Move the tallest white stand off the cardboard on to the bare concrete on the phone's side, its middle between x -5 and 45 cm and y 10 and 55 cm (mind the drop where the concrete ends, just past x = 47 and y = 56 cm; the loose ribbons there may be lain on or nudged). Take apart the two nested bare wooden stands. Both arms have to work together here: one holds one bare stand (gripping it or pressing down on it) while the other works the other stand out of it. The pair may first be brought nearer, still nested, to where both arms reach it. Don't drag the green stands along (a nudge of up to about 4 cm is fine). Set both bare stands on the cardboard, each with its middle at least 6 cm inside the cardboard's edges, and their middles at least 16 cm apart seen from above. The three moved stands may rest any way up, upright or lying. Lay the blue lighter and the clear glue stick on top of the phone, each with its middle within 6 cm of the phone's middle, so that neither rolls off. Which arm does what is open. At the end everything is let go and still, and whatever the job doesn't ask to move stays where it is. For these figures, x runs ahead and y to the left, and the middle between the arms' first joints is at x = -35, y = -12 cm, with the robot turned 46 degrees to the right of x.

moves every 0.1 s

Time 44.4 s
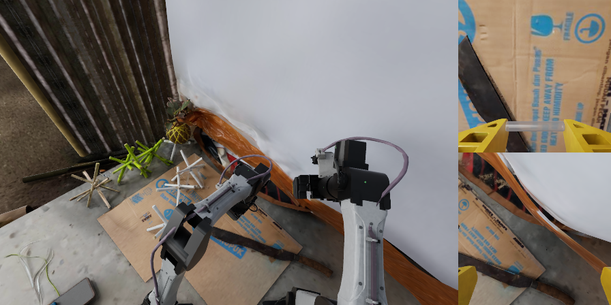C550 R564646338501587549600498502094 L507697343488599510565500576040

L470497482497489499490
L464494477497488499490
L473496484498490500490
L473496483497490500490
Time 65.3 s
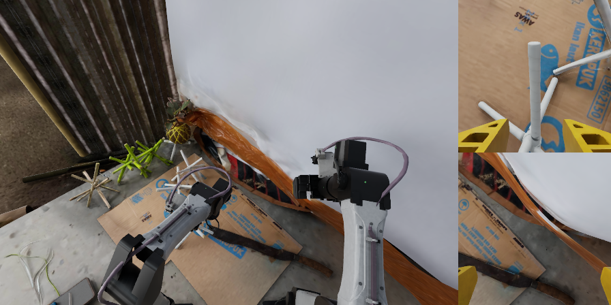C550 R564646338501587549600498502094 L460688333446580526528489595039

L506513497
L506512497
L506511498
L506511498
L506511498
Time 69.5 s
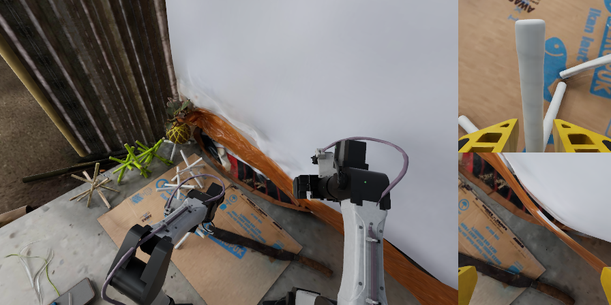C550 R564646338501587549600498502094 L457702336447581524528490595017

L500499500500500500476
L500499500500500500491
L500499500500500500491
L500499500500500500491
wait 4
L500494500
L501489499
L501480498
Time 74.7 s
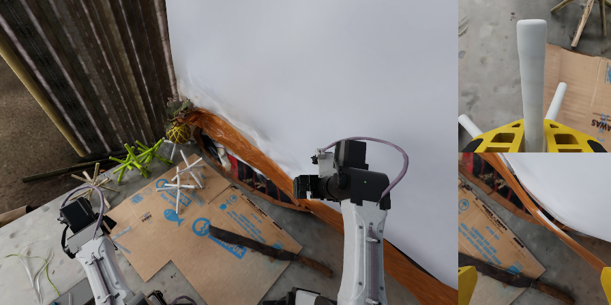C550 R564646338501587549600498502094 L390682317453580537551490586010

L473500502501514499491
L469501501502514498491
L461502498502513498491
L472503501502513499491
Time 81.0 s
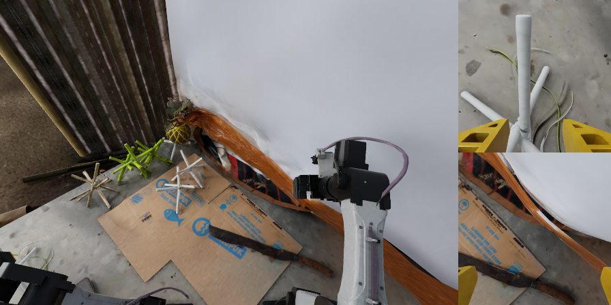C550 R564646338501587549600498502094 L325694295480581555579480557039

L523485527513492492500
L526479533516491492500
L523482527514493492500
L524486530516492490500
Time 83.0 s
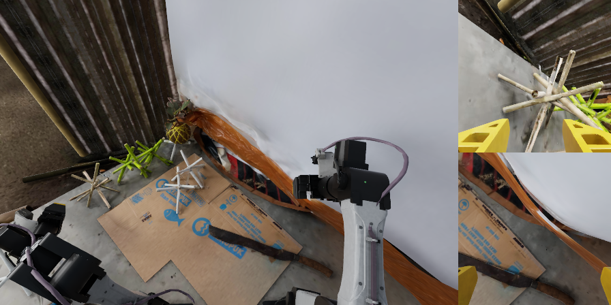C550 R564646338501587549600498502094 L348693340481537591539418542039

L507524516504497485500
L506521513502497488500
L505518511501498491500
L504517510501498493500
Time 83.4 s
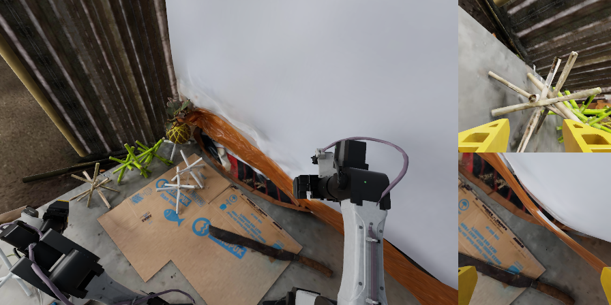C550 R564646338501587549600498502094 L348696345482534592532413538039

L503517510501498494500
L502519509500497494500
L502519509500497494500
L502517506499497495500
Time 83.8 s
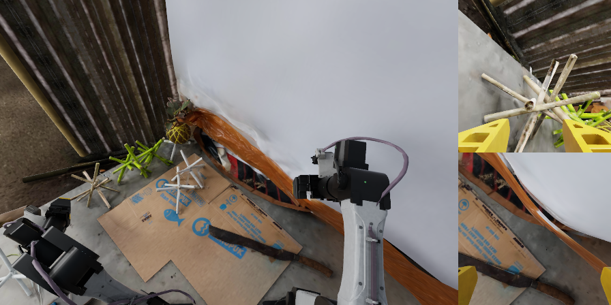C550 R564646338501587549600498502094 L348697347482532593530411536039

L502516503499498495500
L502515501498498497500
L502515501498499497500
L502514501498499498500
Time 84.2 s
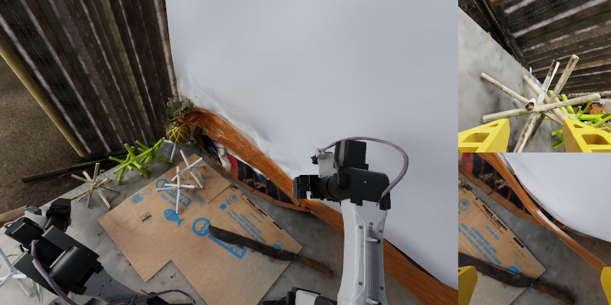C550 R564646338501587549600498502094 L348697348482532593528411536039

L502514501498499498500
L502512501
L502508500
L501504500
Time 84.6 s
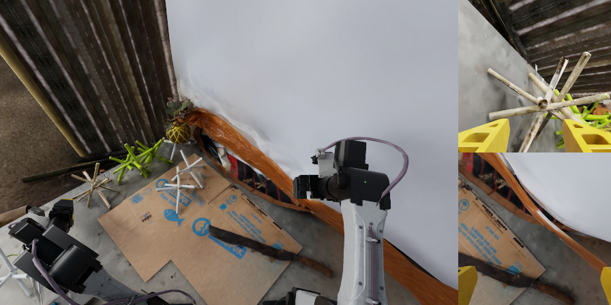C550 R564646338501587549600498502094 L349700348482534592526411538039

hold
hold
hold
L501502509
L501504517500502500500
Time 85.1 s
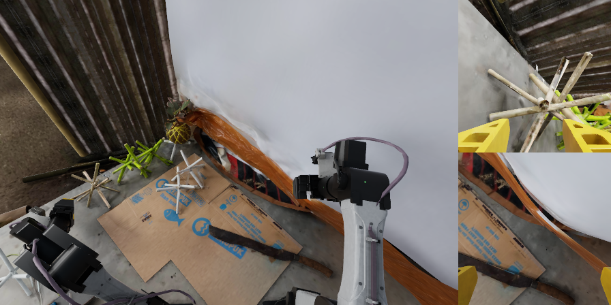C550 R564646338501587549600498502094 L350701349482534592526411538039

L501504521
L497498517
L492491514502500503500
L490488513502500503500
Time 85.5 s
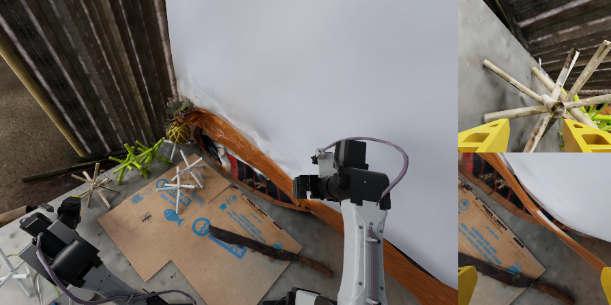C550 R564646338501587549600498502094 L351705354485536592525411538039

L490490514502501503500
L492492513502501503500
L493492510
L493492509
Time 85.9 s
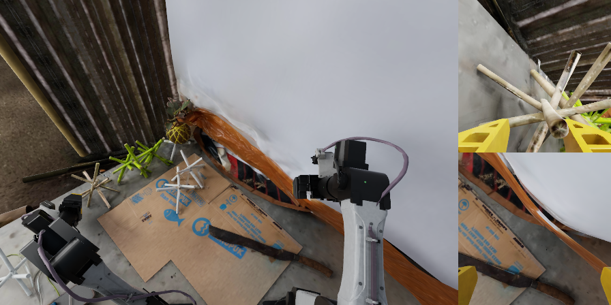C550 R564646338501587549600498502094 L351706357486536592525411538039

L492490511502500503500
L491490512502500503500
L492490510502500503494
L492489507502500503494
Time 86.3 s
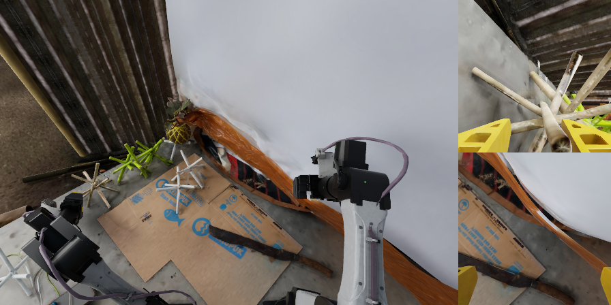C550 R564646338501587549600498502094 L351707359486536592525411538036

L492488505502499503500
L492488504502500503500
L493488504502500503500
L493488504502500503500
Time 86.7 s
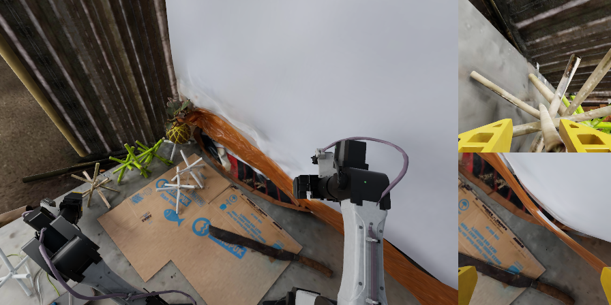C550 R564646338501587549600498502094 L350706359485535593526411538034

L495491503501500502495
L497494502501500501495
L498497501
hold
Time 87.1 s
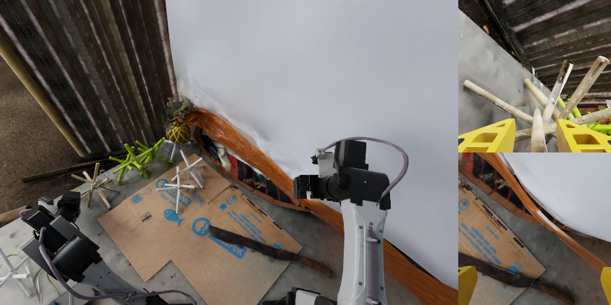C550 R564646338501587549600498502094 L349704360485534593527411537030

hold
hold
L500500500500500500494
L500500500500500500495
hold
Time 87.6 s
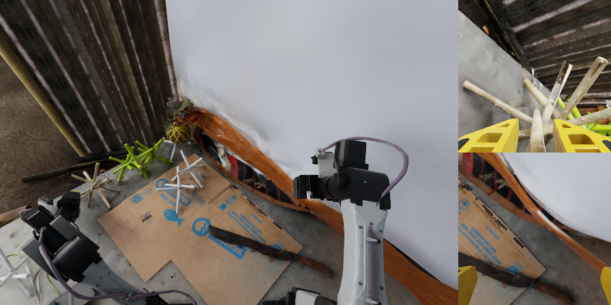C550 R564646338501587549600498502094 L349704360485533593527411537025

hold
hold
hold
L500500499500500500475
L500500500500500500475
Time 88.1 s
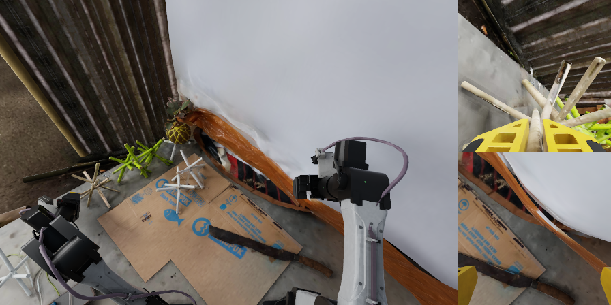C550 R564646338501587549600498502094 L349703360485533593528411536009

L500501499499500500492
L501502499499500499492
L501501499500500500492
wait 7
L499495499
L498490499
L496479499
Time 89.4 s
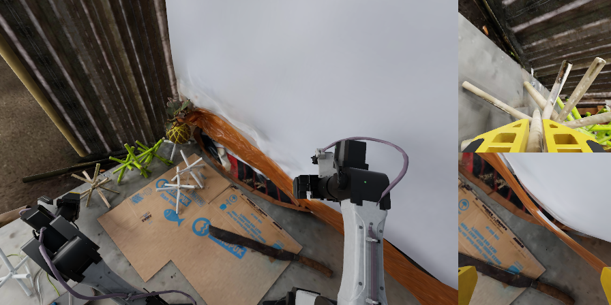C550 R564646338501587549600498502094 L349703360485534593527411537009

L494468499
L495456498
L494444498502500503492
L492433498504500506492
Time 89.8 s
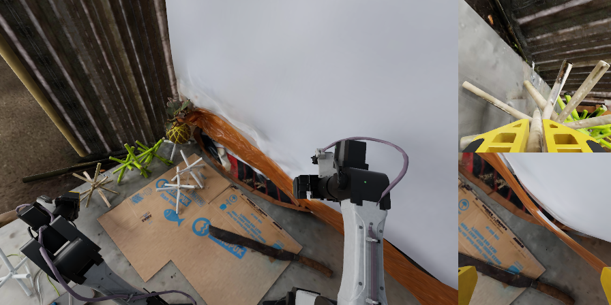C550 R564646338501587549600498502094 L350700359488540591520411541009

L490424498506500509492
L490435498506500510492
L491450498505501509492
L494466499504501506492
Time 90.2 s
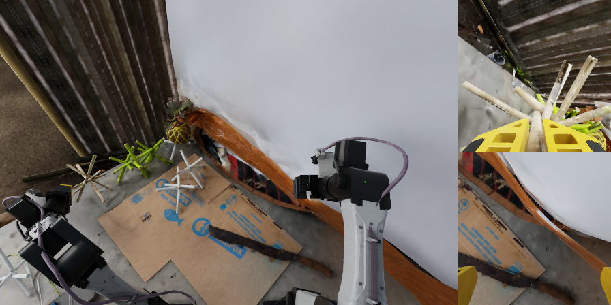C550 R564646338501587549600498502094 L348690359486538592523411540009

L495472498504501505492
L495472499504501505492
L495472499504501505492
L497474499504501505492
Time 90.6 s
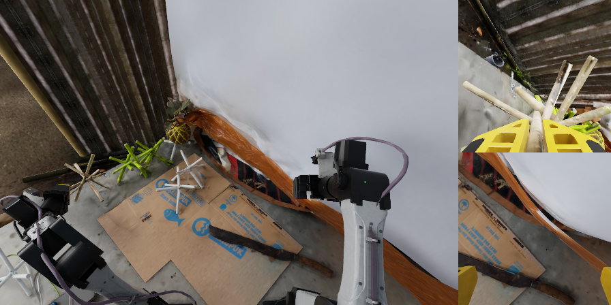C550 R564646338501587549600498502094 L347687359486536592524411539009

L499479500503501504492
L500487500502501503492
L500495501
hold
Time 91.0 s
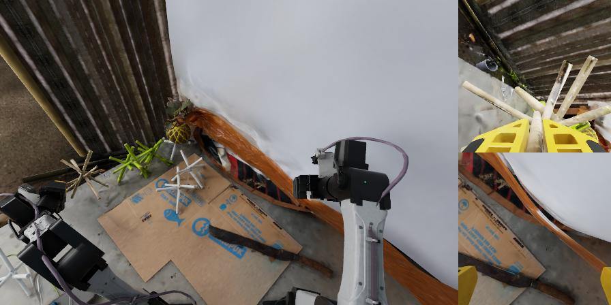C550 R564646338501587549600498502094 L347682359486534593528411536009

L500503500
L500503500
L500503500
L500503500
L500503500
L500503500
L500503500
L500503499
L500503499
R486505498500500503493 L501499488
R472509497501499505493 L503494476
R461514494501500508487 L511492467500502499492
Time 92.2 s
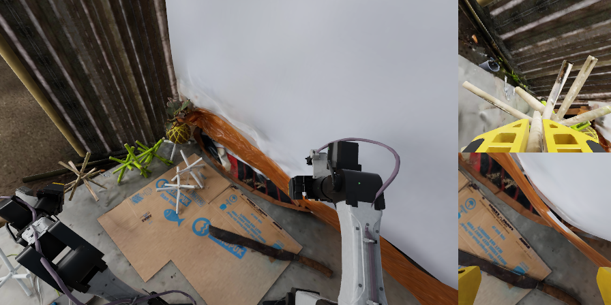C550 R558647338497587549600500505086 L346681355484534593527411537009

R458514492501501510490 L519489466500505499492
R460513491500503510495 L525490471500507500492
R461514492500503511490 L532495476501510500492
R461515493499504511490 L537500479501511500492
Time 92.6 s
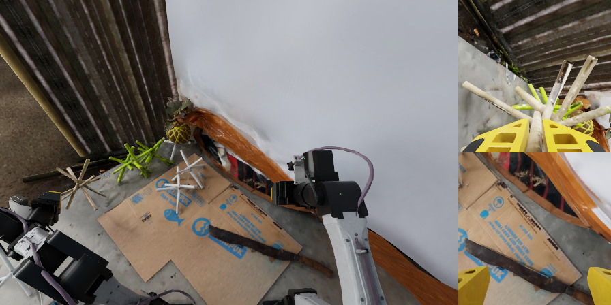C550 R544652336487586550599510507072 L352678345488534593529411536009

R462515492499504510495 L538503480500511499492
R462515492499504510490 L539505482500511499492
R462515492499504510490 L540504484501512500492
R464515492499504510495 L539505485502512501492
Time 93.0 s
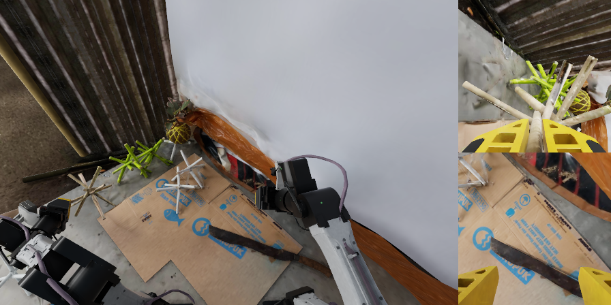C550 R530656334478584550597520509060 L363678340498535594532411534009

R464515492499504510490 L540507485502512501492
R463516492498505510490 L541508485502511500492
R464515492498504509495 L540509486502511500492
R465516492498505509490 L540509487502511500492
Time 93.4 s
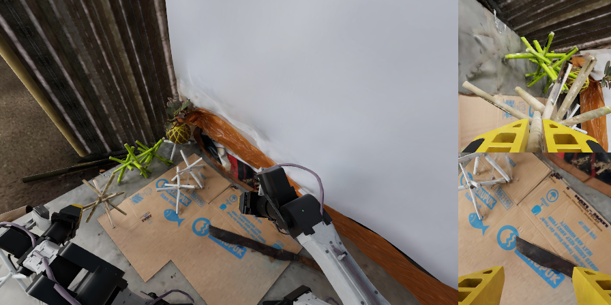C550 R515660332469581550595531510049 L374681335507535594535411530009

R465516493499504509490 L540510486502512500492
R465517493499504509494 L540510486502511500492
R465517493498504509500 L539510487503511501492
R465519493498504508500 L539511487503511501492
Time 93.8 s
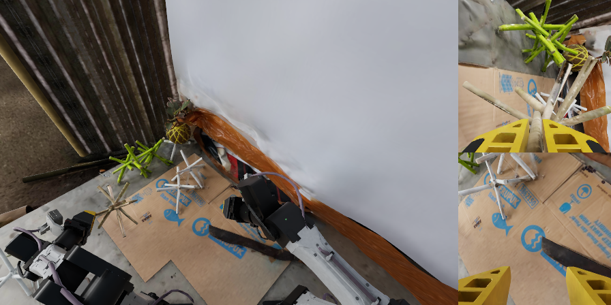C550 R502664330459576551590541511041 L386684331516535592537411528009

R466520494497504508500 L538511487503511501492
R465523495497504507500 L538513487503511501492
R465524495497504507500 L538513487504511501492
R465523494497504506500 L537513488504511501492
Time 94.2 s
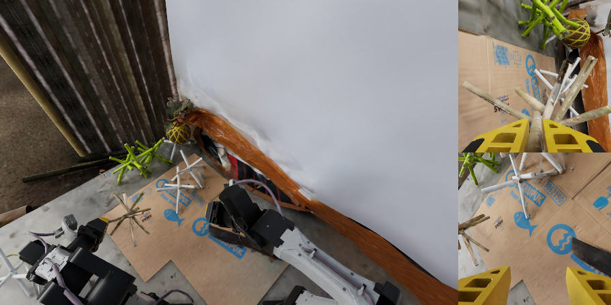C550 R488668329451571551585551511041 L397688327526536590538411525009

R466524494497504506500 L536513488504511502492
R465524495497504507500 L536514488505511502492
R466524495497503506500 L535514488505510502492
R466525494497503506500 L533516489505509501492
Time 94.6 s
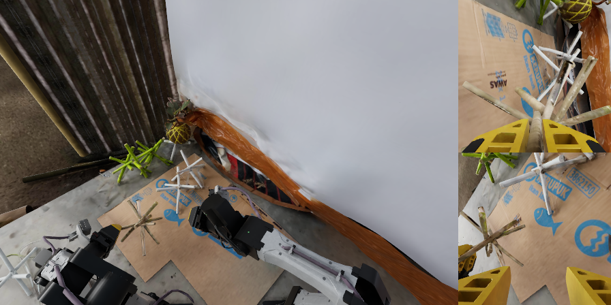C550 R474672327444565550579560511041 L407693323534536587543412520009

R466524494497503506500 L531517489504507500492
R469524494497503505500 L529517490504505499492
R480521496497503502500 L523513493503504497492
R485519497498503499500 L517510495502502496492
